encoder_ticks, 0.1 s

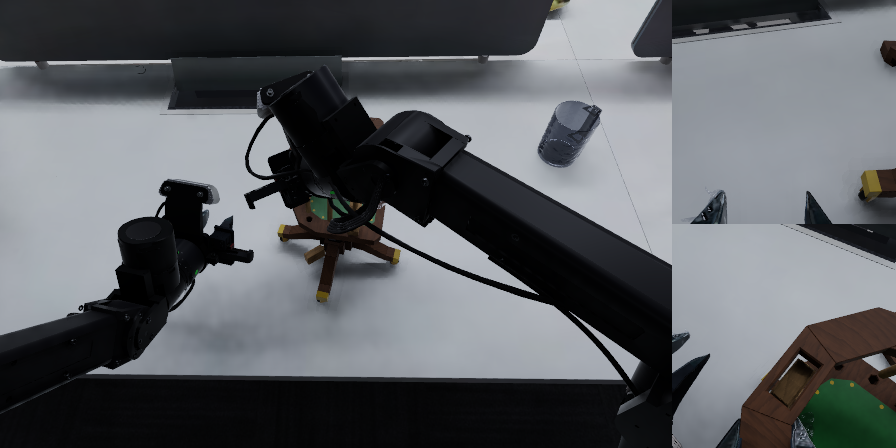R joints 50 108 109 -46 14 14, 381 56 249, 61 35 -71, 48 -88 -3, 23. L joints -15 86 33 30 0 1, 407 200 102, 88 -22 -43, -24 -97 -1, 36. Camera 4 4 707, 54 2 -84, -1 -100 -3
2616,3274,3290,1524,2207,2212,23,1876,3028,2422,2390,2047,2062,36

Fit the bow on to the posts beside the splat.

2616,3271,3277,1535,2207,2212,0,1876,3028,2422,2390,2047,2062,37
